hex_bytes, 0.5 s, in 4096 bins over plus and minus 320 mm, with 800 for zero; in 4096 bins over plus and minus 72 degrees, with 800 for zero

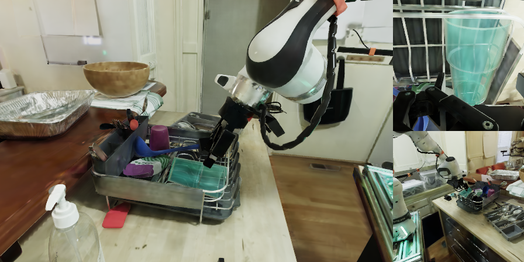R 35 304 468, -46 88 -10, -7 -15 -99, 84. Camera 465, 1 44 90, 100 -3 0

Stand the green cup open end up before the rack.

7FE8047F77FF804800000
